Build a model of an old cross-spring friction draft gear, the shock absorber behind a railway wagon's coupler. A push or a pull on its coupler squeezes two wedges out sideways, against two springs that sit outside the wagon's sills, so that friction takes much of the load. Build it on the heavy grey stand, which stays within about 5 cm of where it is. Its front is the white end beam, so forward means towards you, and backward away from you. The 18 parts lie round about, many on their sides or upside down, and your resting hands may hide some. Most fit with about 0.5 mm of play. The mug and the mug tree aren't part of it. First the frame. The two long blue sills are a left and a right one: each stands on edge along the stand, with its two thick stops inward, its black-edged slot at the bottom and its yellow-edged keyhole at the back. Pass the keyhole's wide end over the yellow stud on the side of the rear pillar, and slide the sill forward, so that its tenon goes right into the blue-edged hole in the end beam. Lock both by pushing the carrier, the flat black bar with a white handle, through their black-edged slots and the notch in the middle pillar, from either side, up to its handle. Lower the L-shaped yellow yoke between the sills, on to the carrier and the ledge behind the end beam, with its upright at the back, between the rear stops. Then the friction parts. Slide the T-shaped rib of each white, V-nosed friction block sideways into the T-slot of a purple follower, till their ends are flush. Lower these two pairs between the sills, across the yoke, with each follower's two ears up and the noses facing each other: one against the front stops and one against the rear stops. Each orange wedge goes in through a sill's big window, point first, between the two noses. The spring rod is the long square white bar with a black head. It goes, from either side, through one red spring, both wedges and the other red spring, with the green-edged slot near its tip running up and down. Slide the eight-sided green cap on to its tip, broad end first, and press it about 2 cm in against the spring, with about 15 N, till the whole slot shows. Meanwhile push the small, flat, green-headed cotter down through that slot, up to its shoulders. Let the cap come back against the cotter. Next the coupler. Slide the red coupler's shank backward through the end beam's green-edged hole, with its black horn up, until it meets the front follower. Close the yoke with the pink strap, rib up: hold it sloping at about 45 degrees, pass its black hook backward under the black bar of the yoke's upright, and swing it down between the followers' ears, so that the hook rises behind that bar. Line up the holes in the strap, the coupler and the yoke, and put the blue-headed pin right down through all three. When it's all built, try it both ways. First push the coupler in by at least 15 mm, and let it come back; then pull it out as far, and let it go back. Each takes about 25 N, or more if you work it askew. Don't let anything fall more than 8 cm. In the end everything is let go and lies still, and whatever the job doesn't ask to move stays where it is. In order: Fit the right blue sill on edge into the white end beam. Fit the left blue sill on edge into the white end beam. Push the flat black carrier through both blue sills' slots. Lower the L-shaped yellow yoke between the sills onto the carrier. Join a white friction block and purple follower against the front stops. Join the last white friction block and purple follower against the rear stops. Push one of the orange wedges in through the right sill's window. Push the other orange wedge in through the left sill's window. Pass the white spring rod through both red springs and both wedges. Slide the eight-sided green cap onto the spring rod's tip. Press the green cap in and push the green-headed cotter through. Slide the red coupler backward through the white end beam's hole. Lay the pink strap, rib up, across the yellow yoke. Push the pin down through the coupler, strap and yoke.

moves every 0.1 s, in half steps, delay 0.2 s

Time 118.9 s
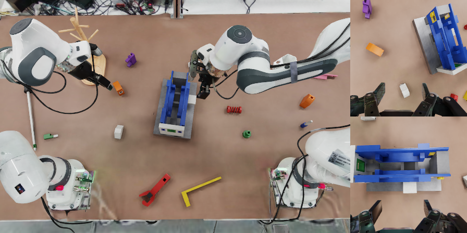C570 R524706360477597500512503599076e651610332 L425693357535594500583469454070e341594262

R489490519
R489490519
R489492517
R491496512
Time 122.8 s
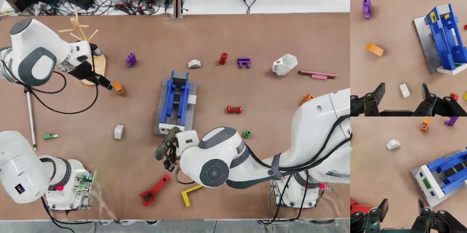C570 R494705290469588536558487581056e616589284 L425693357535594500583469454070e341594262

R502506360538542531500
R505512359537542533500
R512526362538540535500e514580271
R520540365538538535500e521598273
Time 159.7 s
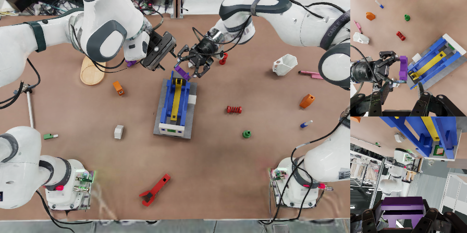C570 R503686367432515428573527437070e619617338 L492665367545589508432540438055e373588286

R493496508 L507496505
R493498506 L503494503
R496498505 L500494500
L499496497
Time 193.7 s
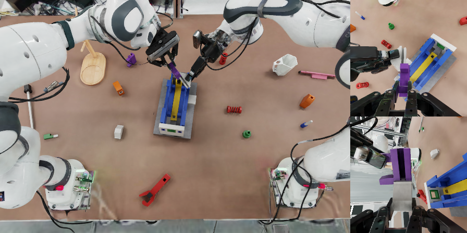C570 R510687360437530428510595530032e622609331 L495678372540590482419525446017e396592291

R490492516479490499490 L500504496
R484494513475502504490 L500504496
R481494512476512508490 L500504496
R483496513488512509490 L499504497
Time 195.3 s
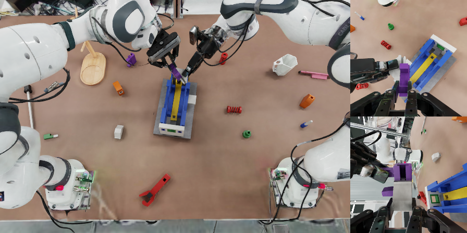C570 R506686365437527427507595529032e621613335 L495678371539590482419524446017e396592291

R484496520 L494500504
R484496522 L494500504
R487498519 L496500505
R486496520
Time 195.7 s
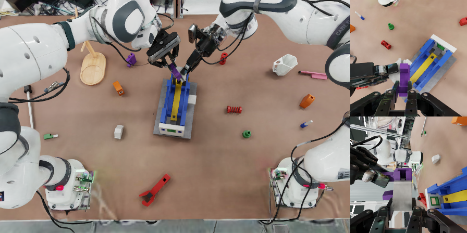C570 R505686367437527428507595529032e620614336 L495678371539590482420524446017e396592291

R484496522
R484494522 L501500496
R484494522 L504500495
R487494519 L504500495
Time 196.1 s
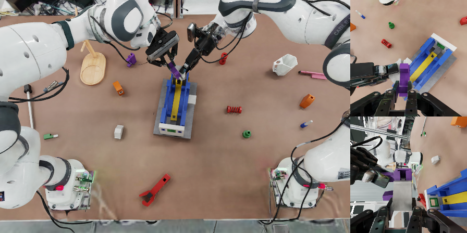C570 R504686368437527428507595529032e619616337 L494678372540590482420524445017e396592291

R491496514 L504500495
R495498509495498496490 L504500495
R497498508495498496490
R499500504495498496490
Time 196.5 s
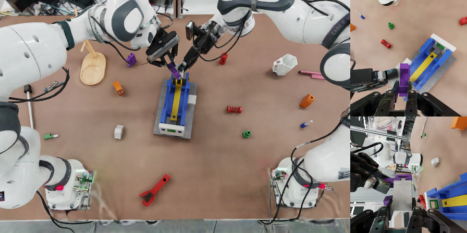C570 R502685370436527428507595529032e619617338 L494678372539590482420524446017e396592291

hold
hold
hold
hold
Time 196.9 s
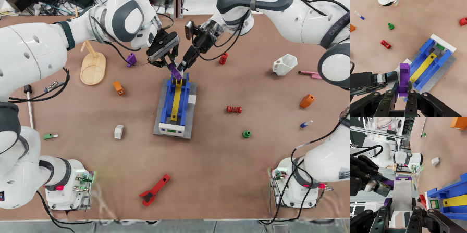C570 R502685370437527427508596528032e618618338 L495678371539590482420524446017e396592291

hold
hold
hold
R499502502502502501528 L499498504
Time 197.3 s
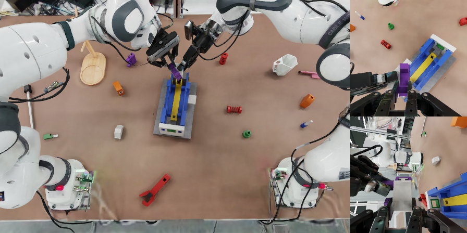C570 R502685370438526426508596527032e618619339 L495678371539590482420524446017e396592291

R497502503504502501528 L499496504
R500500506504502501528 L499496504
R504500508504502501520 L499496504
R514498514504502501509 L500496506
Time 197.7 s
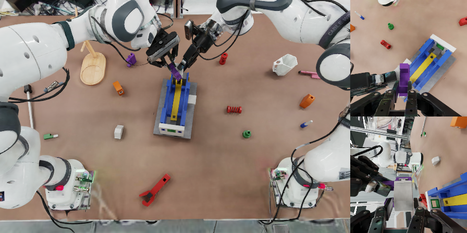C570 R502685371437526427509596527046e618619339 L495678371539590482419524446017e396592291

R523496519 L500496506
R539490533 L500498506
R554484543 L500498504
R585486553510502489500 L500498504
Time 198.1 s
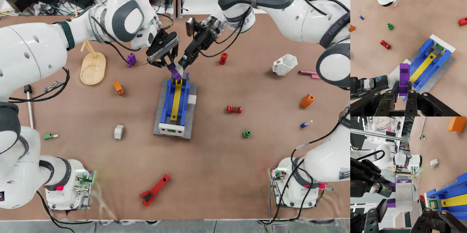C570 R503684375436528428509595528060e618619339 L494678371539590481419524446017e396592291

R608490559517506476500 L500498504
R635506539528514459510 L501508492498492499490
R655516514537518445510 L500518477496486500490
R662524489546524438509 L501532458492472499490
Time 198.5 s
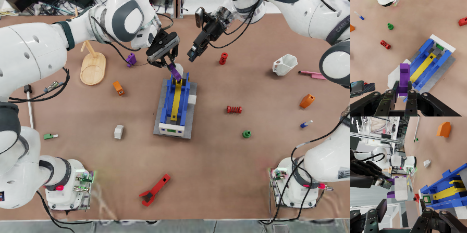C570 R514682385436535432517593532060e621617338 L494678371539590481419524446017e396592291

R663532475553530432500 L500540442490462498490
R666540465555534433500 L499548423482444498490
R674544462555536433500 L493550408476432495490
R668548461549534443500 L490554398470424493490
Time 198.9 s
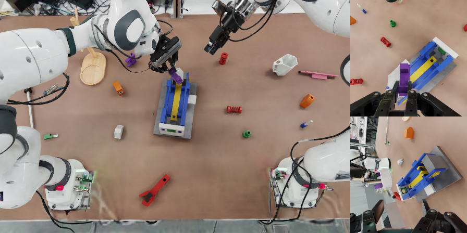C570 R534684392443564449546576545070e625604325 L495684367540590484427520434017e394591290

R659548462543530452500 L491554392469418493490
R635546464533522463500 L490562400467422490490
R615542470526516471500 L492566412468428488490
R593538474518510481500 L495566438477448487490
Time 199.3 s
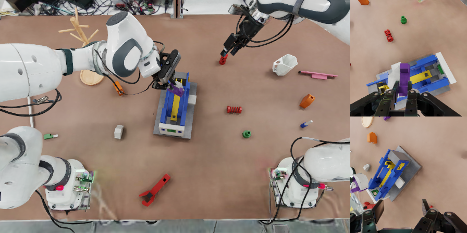C570 R555687391458587475572549549070e627591302 L495694355545589489457510410017e388589287

R576534479514506486500 L495566466484464490490
R557528478508502490500 L499552485492478493490
R542522479507500492500 L504544500498488495490
R531518479505498493500 L508530507501494496490
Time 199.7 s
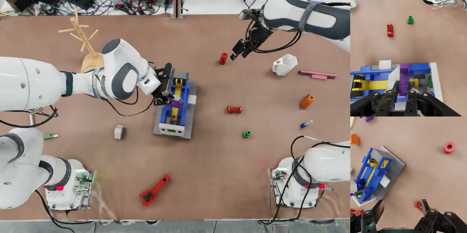C570 R565690390464592485579538547070e627588293 L494704345550586490482500402017e385589286

R527516480505498493500 L510520508
R527516480504498495500 L510510508
R525516479504498495500 L512502509
R522514480504498495500 L512500509
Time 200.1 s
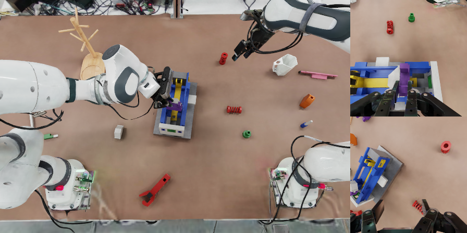C570 R567691390465593486580537547070e627588292 L493709345551586490484498401017e388589286

R517512483 L512500509
R510508489 L511500506
R504504495 L507502505
L505502504
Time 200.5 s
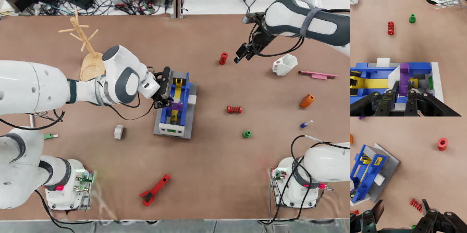C570 R569692388467594488581535547070e628588289 L494709345552585491485499401017e388589286

R497502503 L502500505
R496502505 L500498504
R494502504 L500498504
R494502504
